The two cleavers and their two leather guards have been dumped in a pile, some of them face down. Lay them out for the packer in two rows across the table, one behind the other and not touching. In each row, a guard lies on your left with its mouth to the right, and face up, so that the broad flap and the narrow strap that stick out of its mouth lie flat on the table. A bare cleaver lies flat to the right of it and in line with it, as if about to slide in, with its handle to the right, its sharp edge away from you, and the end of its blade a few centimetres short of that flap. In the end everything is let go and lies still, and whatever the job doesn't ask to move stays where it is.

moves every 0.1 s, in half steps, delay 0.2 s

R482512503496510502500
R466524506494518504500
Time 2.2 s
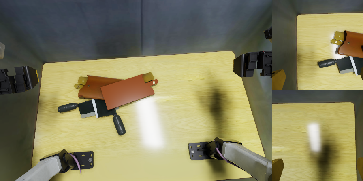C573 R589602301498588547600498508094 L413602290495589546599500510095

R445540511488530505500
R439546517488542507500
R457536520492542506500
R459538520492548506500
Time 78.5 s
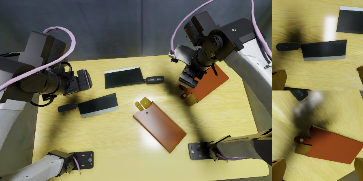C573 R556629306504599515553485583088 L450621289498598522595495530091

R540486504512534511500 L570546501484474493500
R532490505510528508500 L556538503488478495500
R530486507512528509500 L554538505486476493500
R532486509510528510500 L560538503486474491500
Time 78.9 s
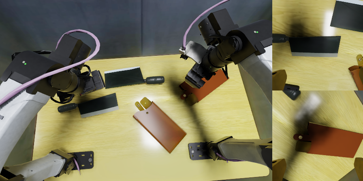C573 R561625305502598519564484575088 L459627289498599515592496538091

R540484508511532513500 L576546502482474491500
R532490507510528508500 L562534503488480491500
R530488505510528508500 L564530505488478489500
R532486505510528510500 L568528503488476489500
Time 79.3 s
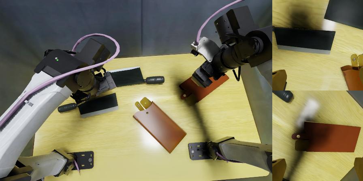C573 R566621304499597524573484566088 L469635288499600507589497546091

R540484506509534512500 L580536502484476489500
R534488506508528508500 L564532501486480491500
R532488505508528508500 L564532501486478491500
R532488505508528510500 L568532501484476491500
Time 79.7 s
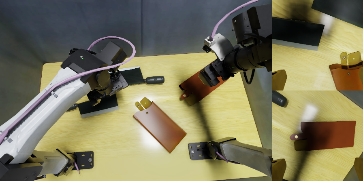C573 R570616303497596529582485556088 L479640288502600502585497553091

R542480504509532512500 L582538502482476489500
R532484505508526510500 L564534499484480491500
R532480505510528510500 L562536497484480491500
R534476508511530513500 L566536499484478491500
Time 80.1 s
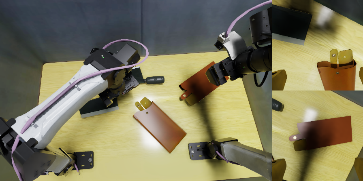C573 R575613302497594533589488545088 L489646289506600496580498560091

R542470508513534513500 L576542500482478491500
R532474509512526509500 L558534499484484493500
R529472511512526509500 L546536496486484495500
R529476511512526511500 L536534498488486495500
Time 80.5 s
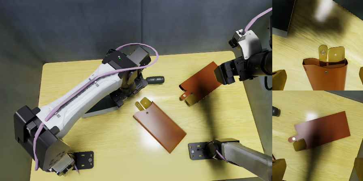C573 R580610301496593537594491533088 L499652289509599490576499565091

R535476512512528511500 L536538498490488496500
R532476509512524509500 L534538498490490496500
R521478513510520506500 L526532497490490498500
R519482513510518506500 L518528497492492498500
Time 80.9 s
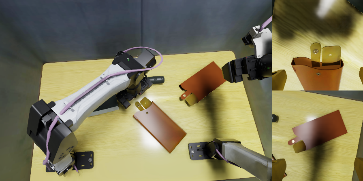C573 R584607300496591540597494523088 L503656289512599488573499569091

R519486515508516506500 L512528497492494500500
R521486513508516506500 L508528494492494500500
R521484515510516504500 L504534492492496502500
R519484515510516504500 L502536490490496504500
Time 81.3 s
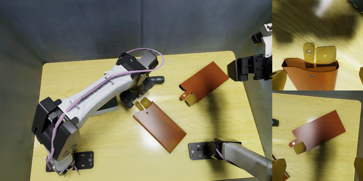C573 R586605300496591542599496517088 L506658290514598489571498570091

R521484515510516504500 L502538490490496504500
R517488517508512502500 L503532488490496504500
R515492517508510502500 L501526488492496504500
R511494517506508502500 L499520488492496504500
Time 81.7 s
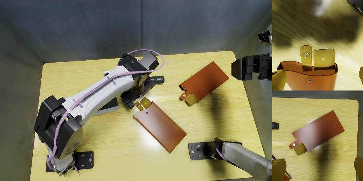C573 R588603299496590544599498512088 L506661290515598488571498571091

R511494517506508500500 L497518488492496504500
R509496516506508500500 L497518488490498504500
R509496518506506500500 L495516488490498504500
R509496518506506500500 L495516488490498504500
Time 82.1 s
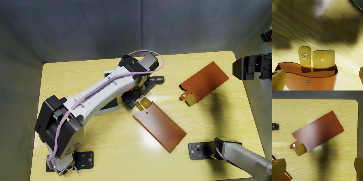C573 R588603299496590544599499512088 L507662290515598488571498571091

R509496518506506500500 L494516490492498504500
R511496519506506500500 L494516490492498504500
R511496519506506498500 L494516490492498504500
R511496519506506498500 L495516488492498506500
R511496519506506498500 L495516488492498506500
R511496519506506498500 L494516490492498506500
R511496519506506498500 L494514490492498504500
R511496519506506498500 L494512490492498504500
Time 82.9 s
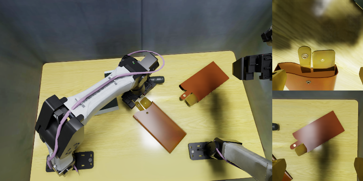C573 R588603299496590544599499512088 L507662290515598488571498571091

R511496519506506498500 L494512490492498504500
R509496516504506498500 L494512490492498504500
R507498514 L494512490492498504500
R506500510 L494512490492498504500
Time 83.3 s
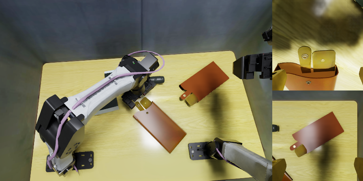C573 R588602300497589546599499510088 L507662290515598488571498571091

R504502508 L494512490492498504500
R504502508 L494512490494498504500
R504502508 L494510492494498504500
R504502506 L494506494496498504500
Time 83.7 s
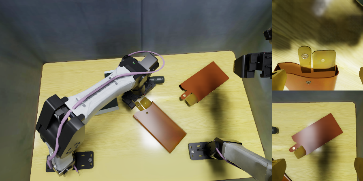C573 R589602300497588547600498509088 L507663289515598487571499571091

R504502506 L494504494
R504502508 L494502494
R504502508 L494502494
R504502506 L494502494
R504502506 L494502494
R504504506 L494502494
R502504506 L494502494
R502504506 L496502496
R502504506 L498502498
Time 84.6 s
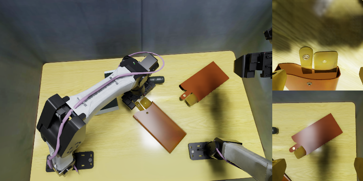C573 R589602301497588547600498509088 L506663289514598486570500571091

R502504506
R502504506
R502504506 L502512494
R502504506 L504524490
R500502504 L509536488
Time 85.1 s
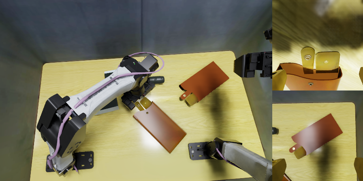C573 R589602301497588547600499509088 L506664288514598485570501572091

L514538493
L518532501
L518526505504500496500
L516522507504500494500
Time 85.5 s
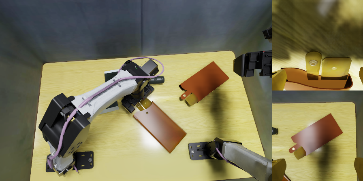C573 R589602301497589546600499509088 L506669285511598482570505571091

L514520507504500494500
L512518505
L512518507
L512520507
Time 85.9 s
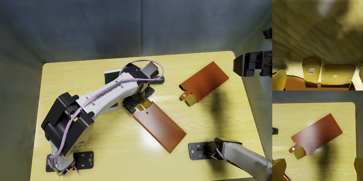C573 R589602301497589546600499509088 L506672285512598483570504571091

L512522507
L512522507
L510522504
L510522504
L510522504
L510522504
L510522504
L510522504
L510522504
L510522504
L510522504
L510522504
L510522504
L510522504
L512512505504500496500
L512502503506500494500
L512502505506500494500
L512504505506500494500
L514510507506502494494
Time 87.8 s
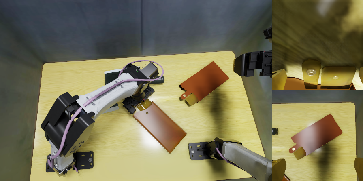C573 R589602301497588546600498509088 L506673285512598483570503572091

L514516507506502494494
L512520505506502494500
L510518502504502496500
L510518502
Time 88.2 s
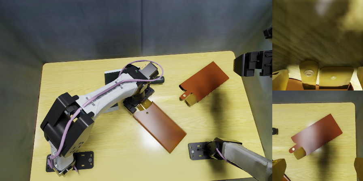C573 R589602301497588546600498509088 L507673286514598485569502572086

L510518502
L510518502
L510518502
L510518502
L510516502
L510518502
L510518502
L510516502
L510516502
L510518502
L510518502
L510516502504502498460
L510516502504502498460
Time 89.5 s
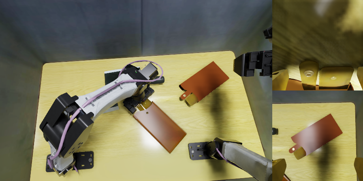C573 R589602301497588546600498509088 L507673286514598485569501572086

L502516494500502502460
L506516500502500500460
L508516502502502498462
L506516502502502500483
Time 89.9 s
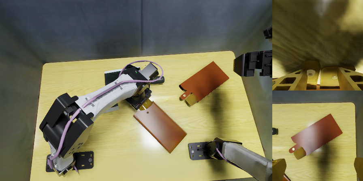C573 R589602301497588546600498509088 L508673285515598485570500572017

L506516504
L506516506
L506516506
L506516506
L506516506
L506516506
L506514506
L506514504
L504514502
L506514502
L506514502
L504514502
L506514502
L506500502
L506486502
L506476504
L508466504
L510468504502502498540
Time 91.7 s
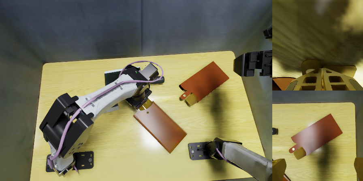C573 R589602301497589546600498509088 L507673285514598484570501572000

L510470504502504498540
L510478504502504500540
L512482503500506502540
L508484500500504502540
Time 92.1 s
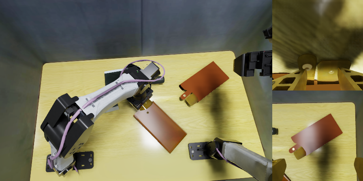C573 R589602301497589546600498509088 L509671286515598485570500571046

L504482500500504500528
L500478502502502500512
L500478502
L500478504
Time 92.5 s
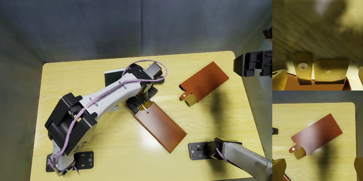C573 R589602301497589546600498509088 L510672285514598484571502571093

L500478504
L500478504
L500478504
L500478504
L500478504
L500480504
L500484504
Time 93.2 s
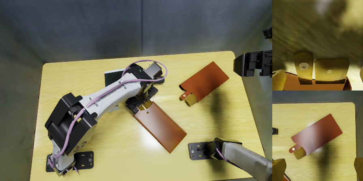C573 R589602301497589546600498509088 L510671285514598484571502571093

L500486502
L500488502
L500488504
L500488504
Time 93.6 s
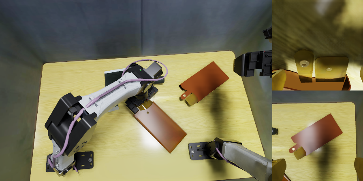C573 R589602301497589546600498509088 L510671285513598483571502570093

L500488504
L500488504
L502488504
L502488504
L502488504
L502488504
L502498504
L502508504
L502508504
L502514504
L500520502
L500526502
L500524502
L502526502
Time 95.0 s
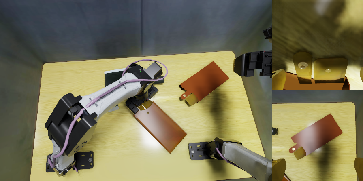C573 R589602301497589546600498509088 L510672285514598484571501570093

L500530502
L498532500
L498530500
L498524500
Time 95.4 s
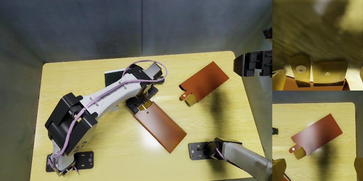C573 R589602301497589546600498509088 L511673286515598485571500570093

L498524500
L498524500
L498524500
L498524500
L498524500
L498524500
L498524500
L498524500
L498524500
L498524500
L498524500
L498526498500502500495
L496526498500502502495
L496528498500502502492
L494528496500502502492
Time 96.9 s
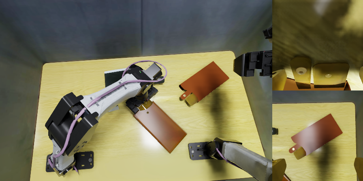C573 R589602301497589546600498509088 L510673286514598485571501570089

L494528496500502502492
L494528496500500502492
L494528498500500502492
L496528498500500502492
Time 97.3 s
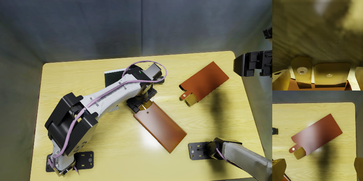C573 R589602301497589546600498509088 L510673285515598484571501570078

L496528500500500502492
L496528500500500502492
L496528500500500502492
L496528500500500502495
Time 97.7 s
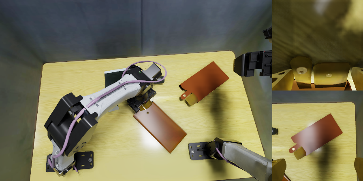C573 R589602301497589546600498509088 L510673285515598484571501570072

L496528500500500502506
L496528500
L496528500
L496528500
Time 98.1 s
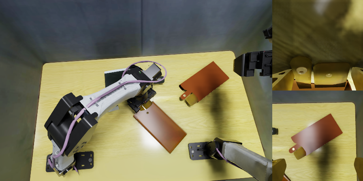C573 R589602301497589546600498509088 L510673285515598484571501570072

L496528500
L496522500500500502490
L496516500
L496506500
L498494500
L498478502498500500490
L498462502498500498490
L498442502494500496490
L500428500492500492490
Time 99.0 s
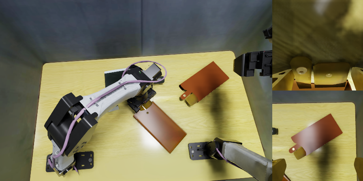C573 R589602301497589546600498509088 L510672285514598485571501570071

L500424496492500490490
L498426494490500490490
L496438494490498490490
L498448496494498490490
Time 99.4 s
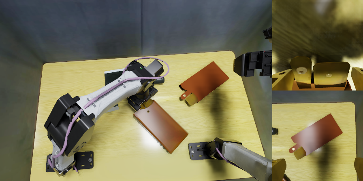C573 R589602301497589546600498509088 L510667286514598482572502569071

L500458494496498490490
L502460496496498490490
L502460496496498490490
L504460496498498490490
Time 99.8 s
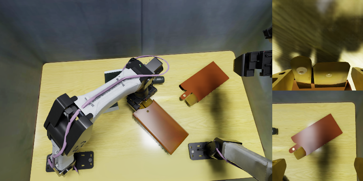C573 R589602301497589546600498509088 L510665286513597481572504569071

L504460498499498488490
L506460500499498488490
L506462500499498488490
L506460500499498488490
L504460500499498488490
L504460500499498488490
L504460500498498490490
L502438504499500488490
L500416508497502486490
L489398516497512484490
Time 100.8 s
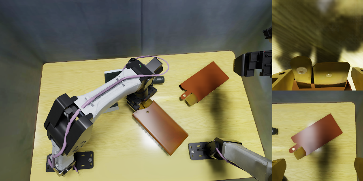C573 R589602301497589546600498509088 L510664285513597480573504568071

L479392517499520484490
L463410514501532488490
L455428510504540492490
L452446508506548496490
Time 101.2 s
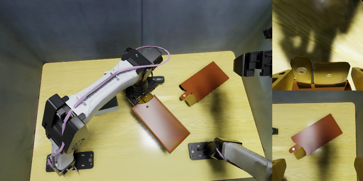C573 R589602301497589546600498509088 L509653291517597481578498562071

L449454514510552496490
L447458520514554497490
L445464521516554499490
L445466523516554501490
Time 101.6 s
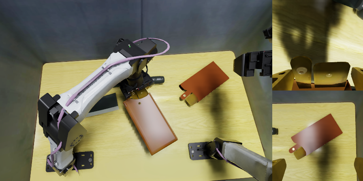C573 R589602301497589546600498509088 L503649293513597481591496542071

L447462524516556499490
L447462524516556499490
L445464523514556501490
L443464521514556501490
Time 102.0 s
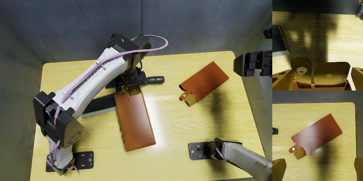C573 R589602301497589546600498509088 L496648297507598484599495516071

L443464521512556501490
L443464519512558503490
L441466517512558503490
L441466517512558503490
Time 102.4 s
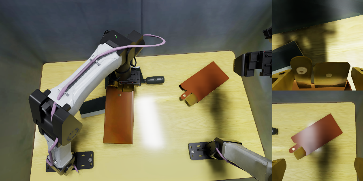C573 R589602301497589546600498509088 L489649301501599486599497489071

L439468515510558504490
L437474513508556506490
L435480511506556508490
L435484511504558508490
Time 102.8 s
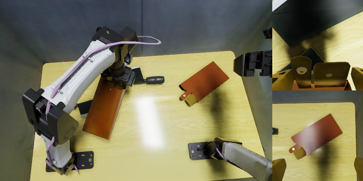C573 R589602301497589546600498509088 L482648304496599490593500462071

L437484511504558508490
L437484513504558508490
L439484515504558508490
L439486517504558506490
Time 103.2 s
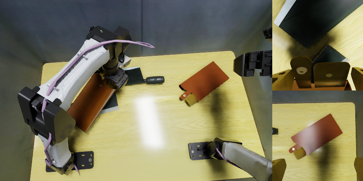C573 R589602301497589546600498509088 L473649305489599490579503438071

L439488517504556506490
L439490515502556508490
L441490517502556508490
L443492517502558508490
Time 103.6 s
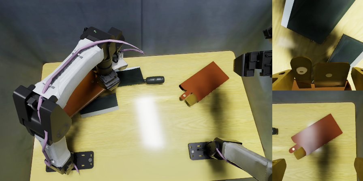C573 R589602301497589546600498509088 L465652307483598491559503419071

L441496515500556508490
L441498515500556510490
L441502515500554510490
L447512516500550508490
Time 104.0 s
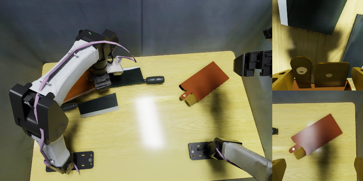C573 R589602301497589546600498509088 L458655308477597491535500406071

L453520516500544504490
L465524516504532500490
L475524517508520498490
L485518517510512496490
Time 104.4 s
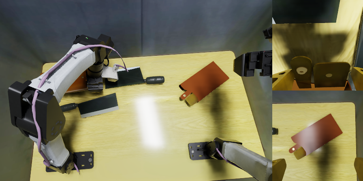C573 R589602301497589546600498509088 L451662308472596491513495401071

L489512520512508497490
L491506520512504497490
L489504516510502496490
L489502514508500496490
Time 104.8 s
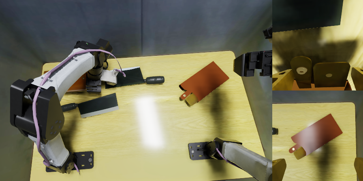C573 R589602301497589546600498509088 L451667308473596494507495400071

L490504510508498498490
L492504508506498498490
L492506508506498498490
L492500508506498498490
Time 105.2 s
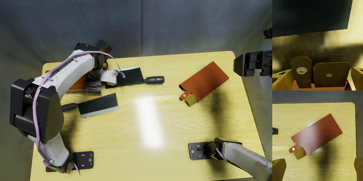C573 R589602301497589546600498509088 L450670309473596495506497400071

L492498508
L492496506
L492494506
L490494504
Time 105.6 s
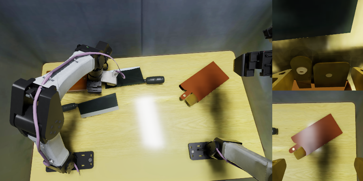C573 R589602301497589546600498509088 L450671309474596496506498400071

L490494504
L490494502
L490492502
L490492502
L490492504
L490492504
L490492504
L490492504
L488498503502496496490
L488506503504496494490
L490510502504496490490
L496512504505498488490
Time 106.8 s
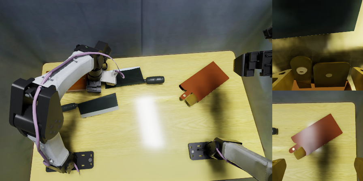C573 R589602301497589546600498509088 L449672309474597496508498400071

L502502506507498488524
L502500506504498492524
L502500506504498494516
L504500504502500494500
